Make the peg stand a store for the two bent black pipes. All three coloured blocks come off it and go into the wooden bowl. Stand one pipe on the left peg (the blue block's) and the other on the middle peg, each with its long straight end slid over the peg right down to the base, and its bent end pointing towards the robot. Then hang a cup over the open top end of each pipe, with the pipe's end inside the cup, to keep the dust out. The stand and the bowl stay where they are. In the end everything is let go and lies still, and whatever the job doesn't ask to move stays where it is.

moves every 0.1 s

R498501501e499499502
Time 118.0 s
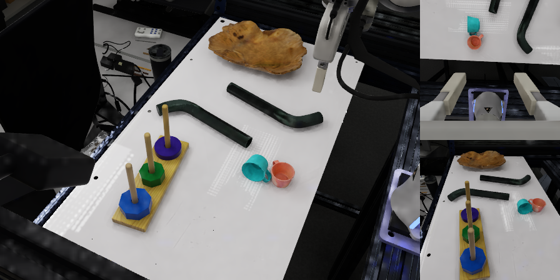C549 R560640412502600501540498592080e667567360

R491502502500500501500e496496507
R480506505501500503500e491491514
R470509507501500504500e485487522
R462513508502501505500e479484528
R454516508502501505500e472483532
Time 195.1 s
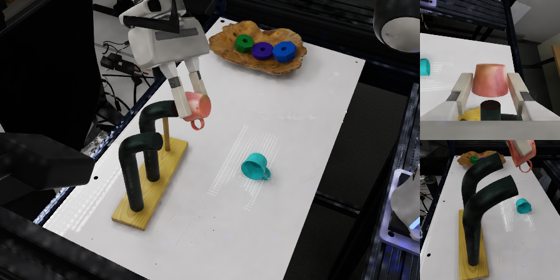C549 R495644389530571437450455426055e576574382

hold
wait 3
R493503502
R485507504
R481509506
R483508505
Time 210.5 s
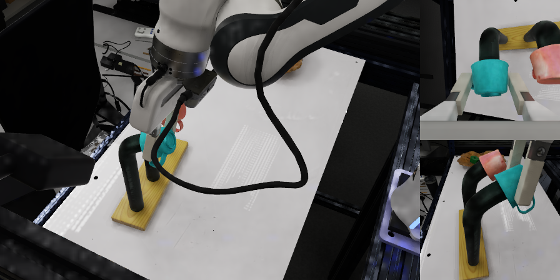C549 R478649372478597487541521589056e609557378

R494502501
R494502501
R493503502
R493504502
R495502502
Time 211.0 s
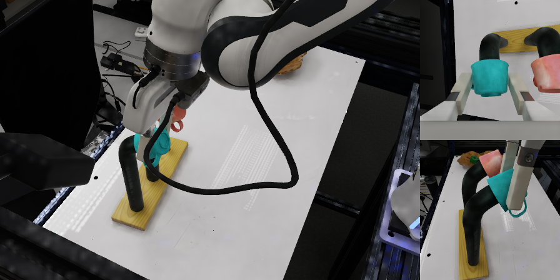C549 R475650372478597487541521589056e606557379

R498500500
hold
hold
R501500500500500500523
R501500500500500500523
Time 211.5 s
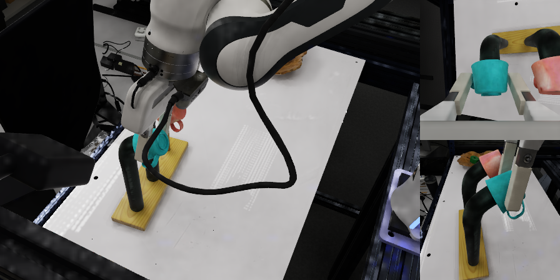C549 R474650373478597487541521589059e606558379

R501500500500500500520
hold
hold
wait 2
R502492501
R504483502
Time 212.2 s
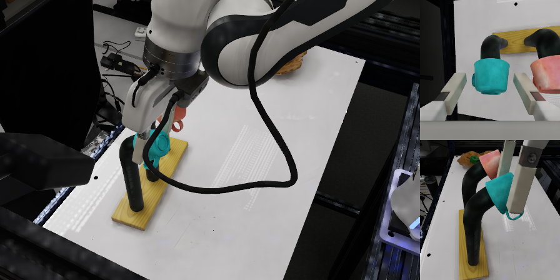C549 R475649373477597488541521589078e607557379

R506474503
R507471503
R506472504
R507471504
R506472504
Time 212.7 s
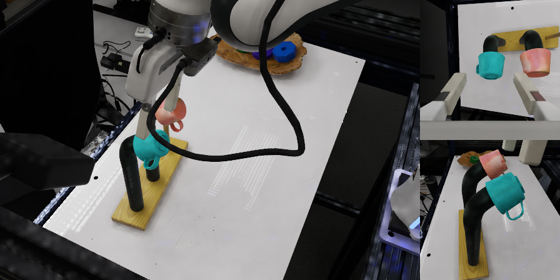C549 R478634375477597488541521589078e613556377

R506473504
R503485502
R501496500
R499503499
R499502499
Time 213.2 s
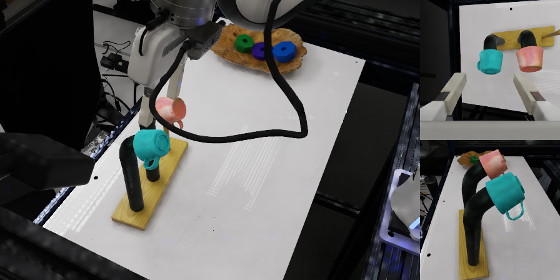C549 R480629376478597487541521589078e615555377

R499500500
hold
hold
hold
hold
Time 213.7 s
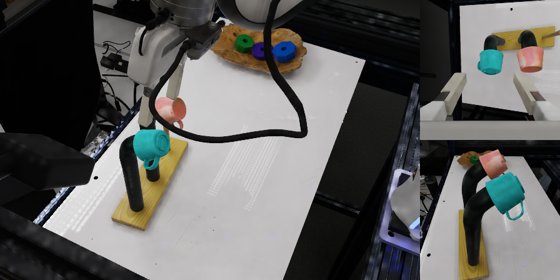C549 R479629376478597487541521589078e615555377

hold
hold
hold
hold
hold
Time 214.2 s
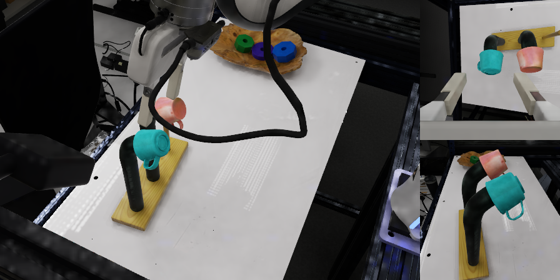C549 R479629376478597487541521589078e615556377

hold
hold
hold
hold
hold
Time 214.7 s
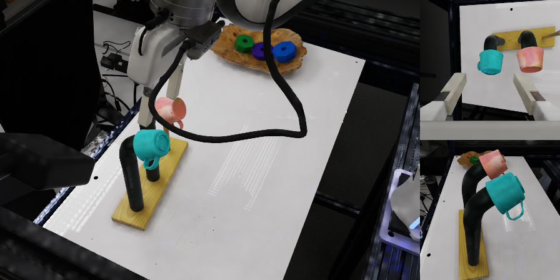C549 R479629376478597487541521589078e615556377

done
